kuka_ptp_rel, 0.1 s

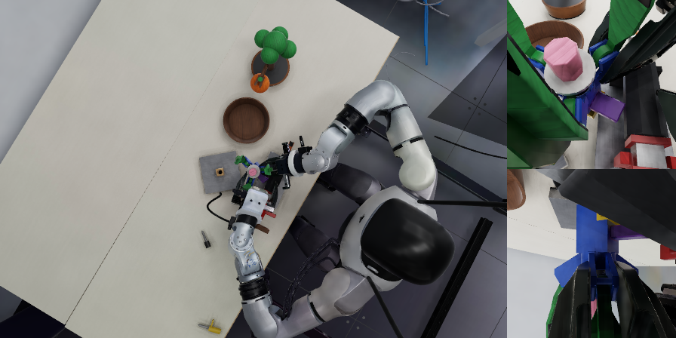R joints -80 -51 73 -27 -79 -33 44, 287 19 107, 58 50 -64, -71 70 -10, 16. L joints -45 68 -45 -12 -55 14 -36, 278 51 103, 21 -87 -45, -97 -24 0, 71. Camera 293 65 1083, 2 -3 -100, -83 -56 0

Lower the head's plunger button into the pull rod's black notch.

R: PTP_REL {A1 4.18, A2 2.29, A3 -6.28, A4 0.47, A5 -1.38, A6 -5.93, A7 0.91}
R: GRIP(1.7)
L: PTP_REL {A1 -0.13, A2 0.05, A3 -0.03, A4 0.21, A5 -0.03, A6 0.11, A7 -0.06}
L: GRIP(69.5)
